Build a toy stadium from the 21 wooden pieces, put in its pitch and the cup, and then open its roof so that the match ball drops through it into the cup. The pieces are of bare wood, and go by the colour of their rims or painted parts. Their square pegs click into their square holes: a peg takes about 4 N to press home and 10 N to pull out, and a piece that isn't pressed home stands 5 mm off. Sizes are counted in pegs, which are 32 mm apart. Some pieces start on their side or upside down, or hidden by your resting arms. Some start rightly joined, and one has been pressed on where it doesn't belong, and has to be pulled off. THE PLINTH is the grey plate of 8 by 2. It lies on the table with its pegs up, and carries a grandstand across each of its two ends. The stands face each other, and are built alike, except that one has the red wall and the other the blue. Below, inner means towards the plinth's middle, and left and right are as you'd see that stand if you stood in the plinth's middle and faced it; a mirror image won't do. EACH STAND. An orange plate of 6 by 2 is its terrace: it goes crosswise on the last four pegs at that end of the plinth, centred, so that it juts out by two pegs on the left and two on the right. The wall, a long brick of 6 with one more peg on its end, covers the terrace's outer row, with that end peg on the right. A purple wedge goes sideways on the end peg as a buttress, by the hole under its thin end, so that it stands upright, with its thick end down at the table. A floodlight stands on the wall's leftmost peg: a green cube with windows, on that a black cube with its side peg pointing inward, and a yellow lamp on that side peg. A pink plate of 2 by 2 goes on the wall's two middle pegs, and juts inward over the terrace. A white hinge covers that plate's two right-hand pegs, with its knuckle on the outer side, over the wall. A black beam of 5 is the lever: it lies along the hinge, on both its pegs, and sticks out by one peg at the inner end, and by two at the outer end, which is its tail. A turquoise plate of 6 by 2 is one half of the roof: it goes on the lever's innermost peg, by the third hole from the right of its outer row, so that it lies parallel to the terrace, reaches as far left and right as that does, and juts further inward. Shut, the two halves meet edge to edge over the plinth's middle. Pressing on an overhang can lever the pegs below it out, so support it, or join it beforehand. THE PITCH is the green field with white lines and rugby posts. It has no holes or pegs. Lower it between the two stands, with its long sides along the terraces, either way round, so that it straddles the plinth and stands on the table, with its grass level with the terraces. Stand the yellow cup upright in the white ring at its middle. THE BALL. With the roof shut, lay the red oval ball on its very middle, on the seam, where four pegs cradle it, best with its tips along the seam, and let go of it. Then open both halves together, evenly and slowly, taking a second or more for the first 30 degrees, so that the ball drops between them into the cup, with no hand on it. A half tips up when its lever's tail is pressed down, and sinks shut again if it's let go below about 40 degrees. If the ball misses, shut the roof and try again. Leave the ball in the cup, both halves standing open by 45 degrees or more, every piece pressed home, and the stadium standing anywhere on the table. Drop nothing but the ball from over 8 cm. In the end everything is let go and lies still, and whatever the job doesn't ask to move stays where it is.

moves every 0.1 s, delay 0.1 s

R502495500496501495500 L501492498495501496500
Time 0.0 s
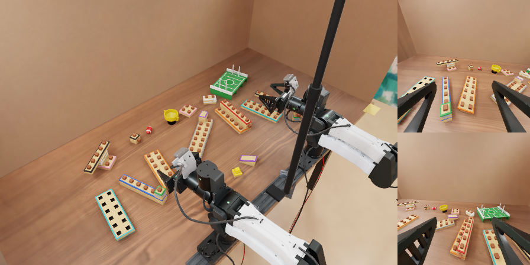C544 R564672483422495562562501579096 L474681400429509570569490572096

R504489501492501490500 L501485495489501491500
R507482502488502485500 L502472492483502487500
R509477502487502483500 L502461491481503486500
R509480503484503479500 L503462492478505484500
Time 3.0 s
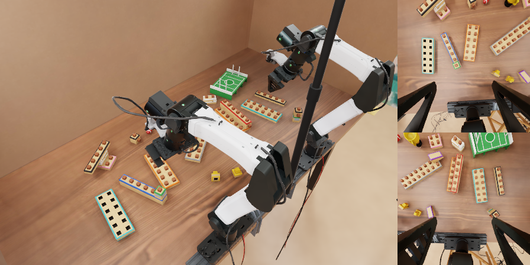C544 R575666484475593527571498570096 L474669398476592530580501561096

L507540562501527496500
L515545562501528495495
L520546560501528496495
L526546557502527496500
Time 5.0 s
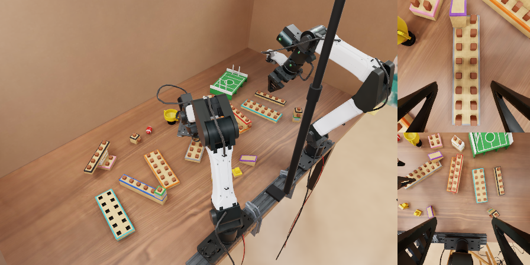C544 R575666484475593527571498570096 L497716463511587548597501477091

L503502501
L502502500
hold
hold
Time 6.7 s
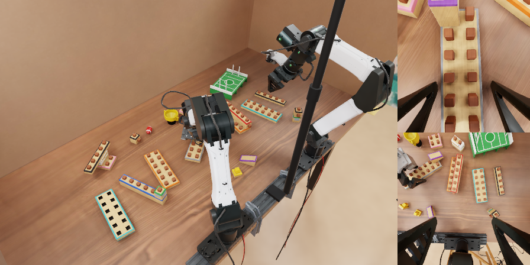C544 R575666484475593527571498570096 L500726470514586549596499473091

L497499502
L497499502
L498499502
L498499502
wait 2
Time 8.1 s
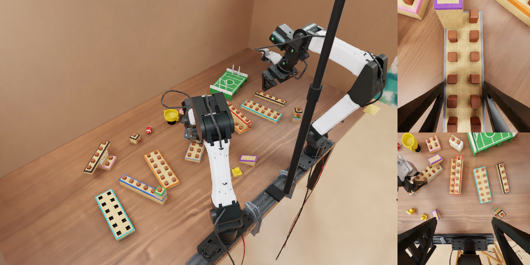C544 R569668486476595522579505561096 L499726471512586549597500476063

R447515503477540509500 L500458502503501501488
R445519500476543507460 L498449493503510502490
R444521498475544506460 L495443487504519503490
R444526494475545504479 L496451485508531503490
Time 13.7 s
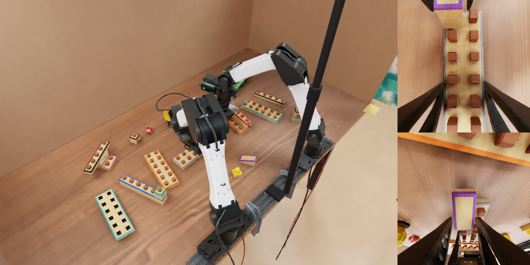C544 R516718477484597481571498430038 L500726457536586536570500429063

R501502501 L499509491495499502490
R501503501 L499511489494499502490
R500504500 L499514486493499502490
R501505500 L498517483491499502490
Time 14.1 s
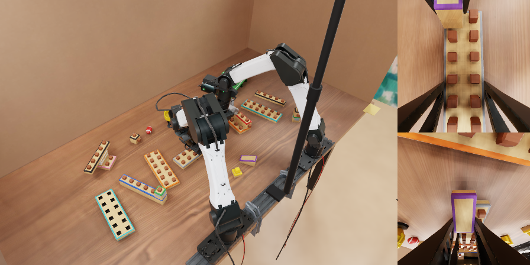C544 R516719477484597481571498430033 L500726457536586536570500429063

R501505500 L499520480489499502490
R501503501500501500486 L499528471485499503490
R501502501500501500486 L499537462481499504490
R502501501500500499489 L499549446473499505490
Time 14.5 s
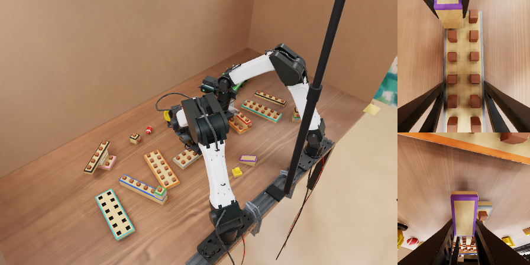C544 R516720477484597481571498430031 L500726457536586536570500429063

R502501501500500499489 L500559431466499506490
R491484504501500505489 L501566418461499507490
R480467507503500511490 L501573404455500508490
R476460507505500516490 L501570405456500508490
R471452508507500521490 L501570406456500508490
R470447509503499522490 L501569407456500508490
R468443511498498521490 L501569407457500508490
R465441510500498517490 L502569408457500508490
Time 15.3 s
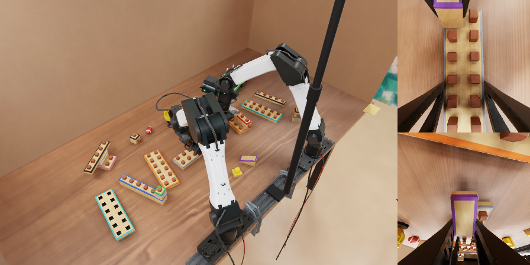C544 R516720476482597481571500430031 L500726457536587535570500428063

R461439509503498515490 L502570409457499508490
R460439512509498519490 L500570410457498508490
R461440514513498524490 L499570410457498509490
R463441514509498527490 L498557432467497508490
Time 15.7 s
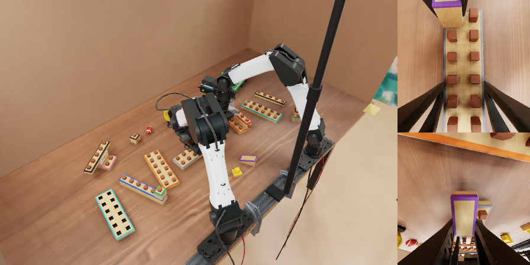C544 R516719476486597480570496429031 L500726456537587534569499428063

R466440515504498529490 L498543455478497505490
R466448514503498523490 L498529472486498504490
R487465504500498508490 L498516488493498503490
R492476504501498504490 L498511495497498502490
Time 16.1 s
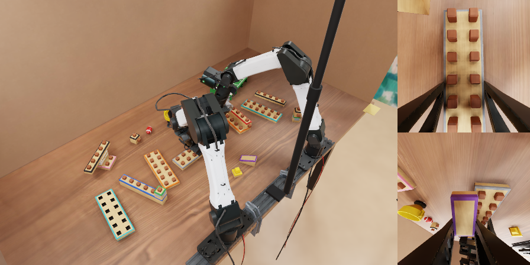C544 R508710478468593484570512430031 L500726456536587533570499428063

R493480505502498504490 L499503501500498501490
R494483505502498504490 L499503501500499500490
R495484505502499504490 L500500503501499500490
R495484505502499504490 L500501503
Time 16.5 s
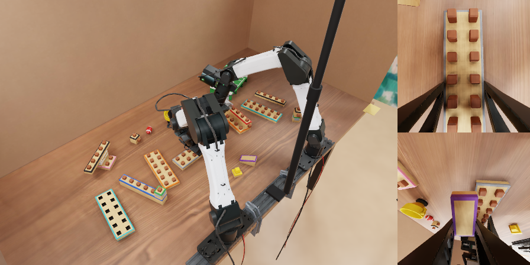C544 R507708478467593484570512430031 L500726456536587534570499428063

R495486504501499503490 L499501503
R497488503501499503490 L499501503
R498491502 L499501502
R500494501 L499501502
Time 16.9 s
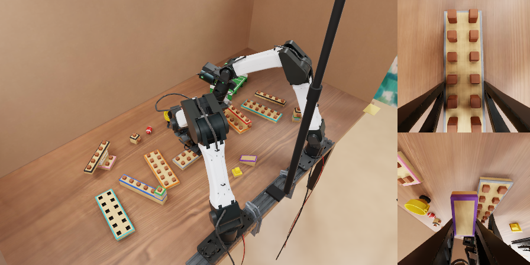C544 R506706478466593484571514431031 L500726456536586535570500428063

R501495501 L499501502
R501496501 L499501502
R501498501 L499501502
L499501502
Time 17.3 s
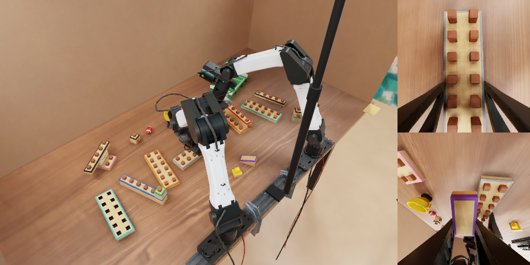C544 R506704479465592484571515431031 L500726456537586535570500428063

L499501502
L499501502
L499501502
L499501502
L499501502
L499501502
L499501502
L499501502
R504493497503494499490 L499501502499499501523
R507485495506489499490 L499501502499499501523
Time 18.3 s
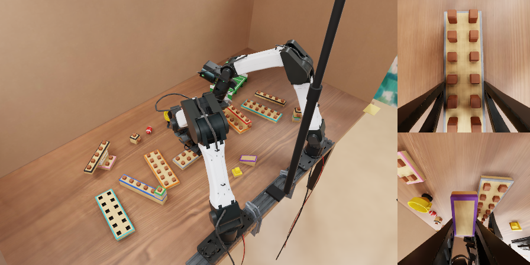C544 R506704479465592484571515431031 L500726456537586535570500428067

R514488490511478498490 L499499501499499501514
R518493487515470499490 L497498501
R521498485518462498490 L490477501503499503500
R525504480519458496490 L484457500506499503500
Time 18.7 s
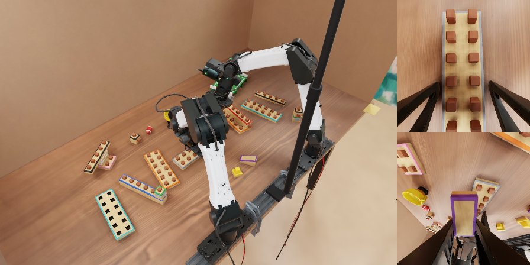C544 R511700476469594485583519447031 L501727456538586535569499428084

R524506482519455497490 L473441496505495504500
R525506484519453497490 L460429497505491506500
R525507486519452496490 L450435497501481507500
R525507486518452496490 L448449493495473507500
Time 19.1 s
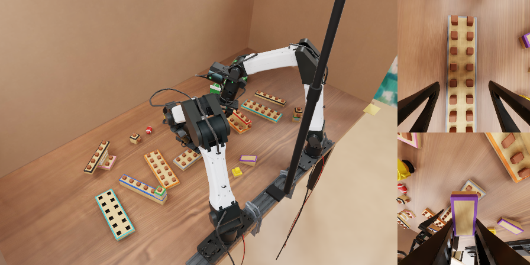C544 R520700470476596489597523490031 L496716451537587532573494432084

R526508487518452495490 L450464487489466505507
R526508488517452495490 L451471484487461504507
R527509489516451494490 L451475483486459505500
R527510490516451494490 L452479481485458505500
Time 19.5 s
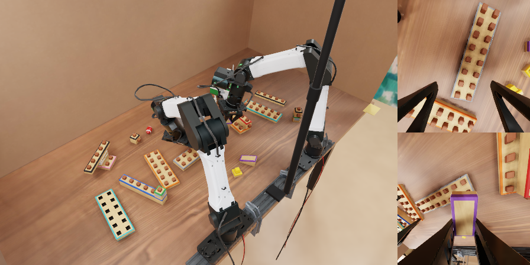C544 R528701466482598494591519538031 L484710446526593527590487460091

R527510491515450494490 L453483479485457506500
R527510491514450493490 L454487477485456507500
R527510492513450492490 L455490475485456508500
R528511492513451492490 L456491474486456508500
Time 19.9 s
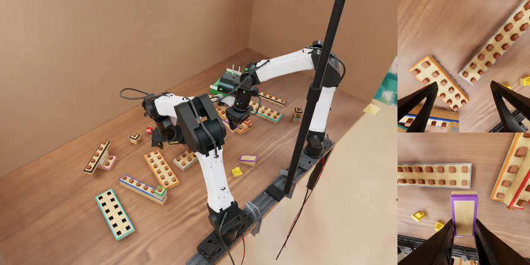C544 R536703463487599500564508577031 L473708439514598517599486501091

R528511493512451491490 L459494476488459509500
R528511494512450491490 L461497477489462510500
R527512495511450490490 L473510479491472507500
R528512495510450489490 L483522480492480505500
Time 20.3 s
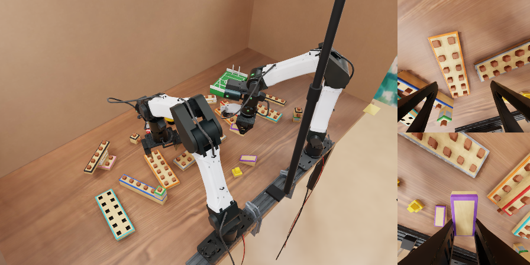C544 R545705461492600506521496598031 L465709432504600506592494539091

R527512497510450489490 L490517484494488503500
R527512497509450489490 L493509486495493502500
R527513498509451488490 L492499492498495503500
R527514498508451488490 L491496494499497503500
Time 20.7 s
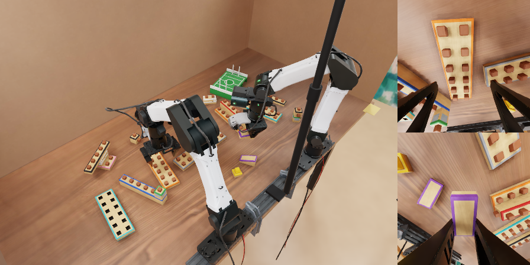C544 R553708460497599511473489596031 L464715429503600501587497550091

R527515499508451487490 L492496494499497503500
R526515500507451486490 L492496494500498503500
R524515501507451486490 L493496495500498503500
R525516502506451486490 L496495497
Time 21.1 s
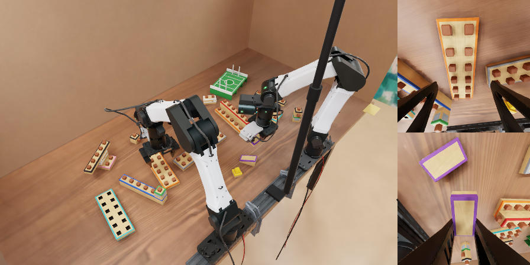C544 R561711459502599516432490572031 L462715428502600500586499551091

R524519502506454486490 L498494499
R522520502505458486490 L499494500
R518529502504470487490 L499495501
R514536502503481489490 L499494501
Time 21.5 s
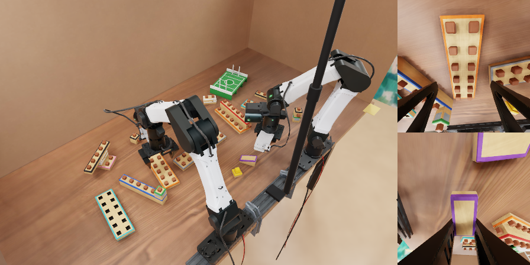C544 R567716459505598521409496540031 L462716427501600499585500552091

R511531501502489491490 L499495501
R512522501502493492490 L499497501
R508513501502496495490
R506511500502497495490
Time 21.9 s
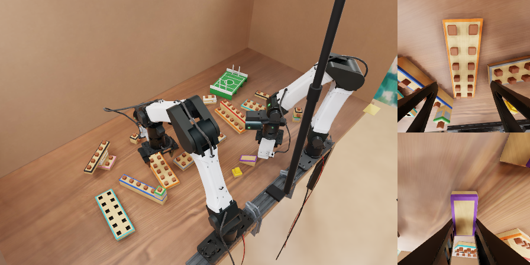C544 R569724459507597523404500527031 L461714427500600500585500552091

R499506500501497499490
R492502501501498502490
R492502501
R492502500
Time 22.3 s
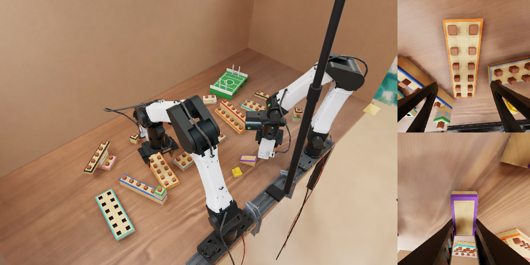C544 R568724459506597524403499526031 L461714427500600500585500552091

R497502500
R497502500
R497502500
R497502500
R497502500
R498502500
R498502500
R498502500
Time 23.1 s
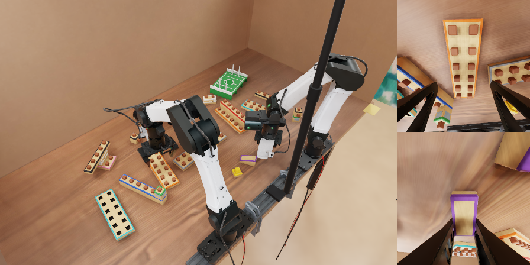C544 R568724459505597524403498525031 L461714427500600500585500552091

R498502500
R498502500
R498502500
R498502500500499500524 L501509501
R498502500500499500524 L501518501500501499500
R500501500500499499515 L502525499
L503530498498501497500
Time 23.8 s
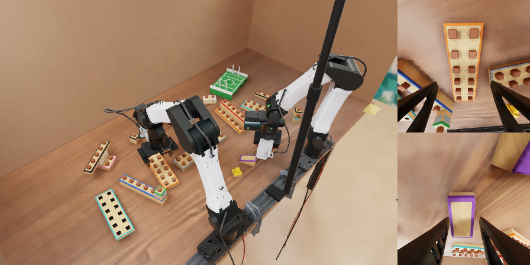C544 R567725459504597524403498525053 L461716428498600502585501552091

R495480496500501502500 L504531496497501497500
R488460493500502506500 L504529496497501497500
R481450494499511511500 L504522496497501497500
R478450497498520513500 L504518497498501497500
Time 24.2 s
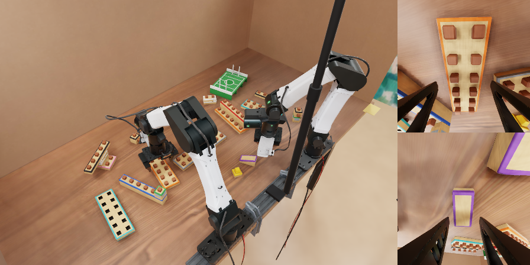C544 R565717458504597524403498524053 L460722428498600502585501552091

R481466504497532512500 L504514497498501497500
R482478510497540512500 L504512497498501497500
R482485515496545512500 L504511498498501497500
R483488517495547512500 L504511498498501497500
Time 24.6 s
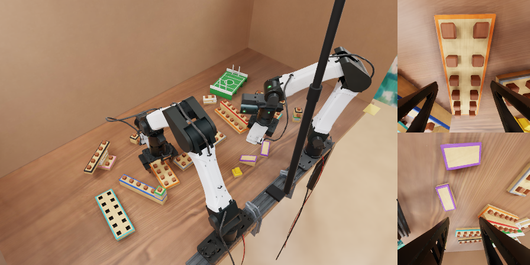C544 R558706460497597524414486548053 L460724428498600503585501553091

R483489520495548513488 L504511497498501497500
R483489521495548514488 L504510498498501497500
R483491523495548514494 L504508498498501498500
R484491525495548514500 L502504499
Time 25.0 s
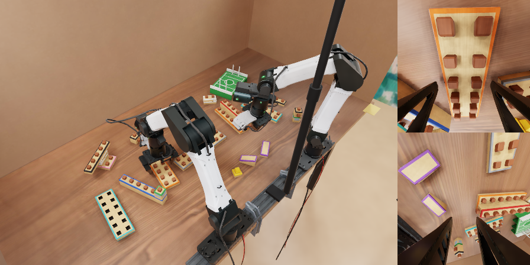C544 R552702467495597522446478581042 L461726427499600501585500552091

R484492528495548515500 L502502500
R483492530495548515500
R484493531494548515500
R485494533494548515500
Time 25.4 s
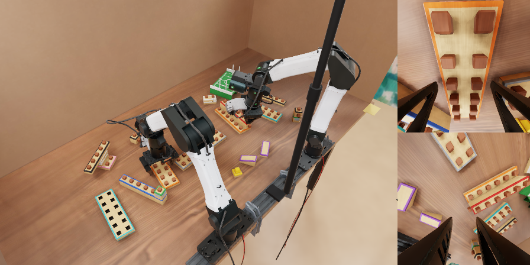C544 R548700476492597522491477597042 L461726427500600501585500552091

R487495535494548516500
R489495536494548516500
R491497538494547516500
R491499539494547515500
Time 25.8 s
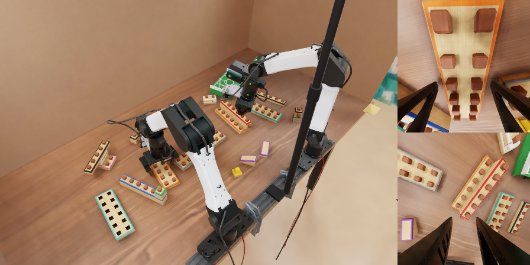C544 R544699488488596523538483591042 L461726427500600500585500552091

R494503538494543514500
R495506536494540514500
R500519524495530509500
R503530513495522504500
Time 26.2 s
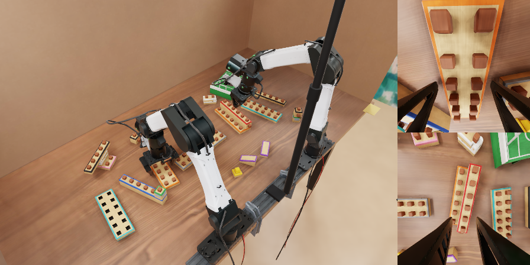C544 R542701500485595526573493568042 L461726427500600500585500552091

R505526503495513501500
R510520498495509499500
R508510498496506499500
R507506499497505500500
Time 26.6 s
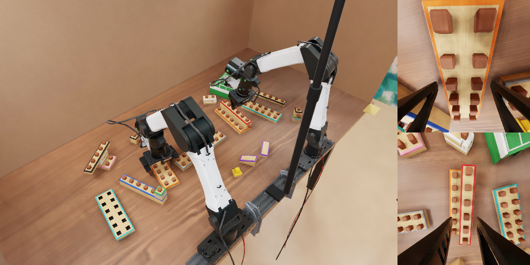C544 R541707502485596525580496560042 L461726427500600500585500552091

R507506499497504500500
R507506499498504499500
R506506498498503499500
R504504498
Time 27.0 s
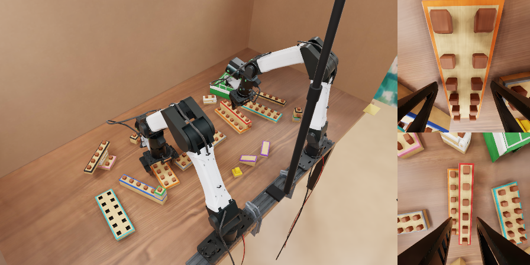C544 R542708502486596524581497558042 L461726427500600500585500552091

R503502499
hold
hold
hold
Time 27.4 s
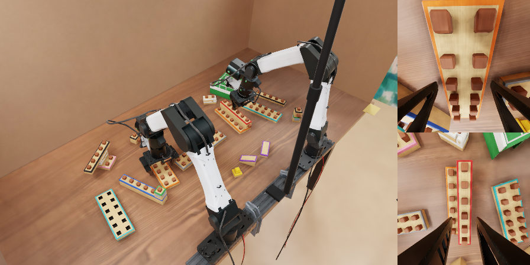C544 R543708501487596524582497557042 L461726427500600500585500552091

hold
R499507502 L500500500500500500460
R499513504 L499499500500500500460
R498518505 L499500500500500500481
R498519504 L499499500500500500488
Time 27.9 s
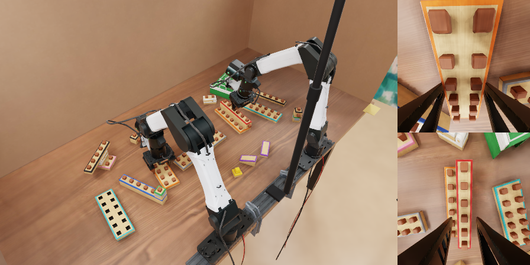C544 R542711502487596524583498556042 L461727427500600500585500552063

R497514503 L497476506502500502488
R498510502 L494453511505500504488
R499504502 L505438520506497505490
R499501502 L514427531509494507490
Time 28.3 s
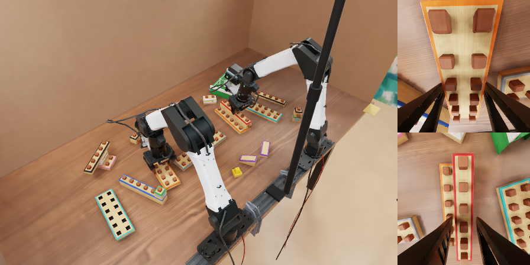C544 R542716503487596523583497556042 L463724426503600497585499552063

L533433537510487506490
R498500501 L546445537509481504490
R498500501 L548478525505479501490
L545503517502478499490
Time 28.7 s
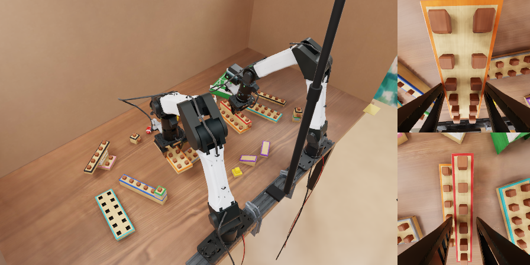C544 R542716503487596523583498556042 L475710435500600501582500557063

L526520505500482499490
L509528498499486499490
L499519498500491500490
L499510496499494500490
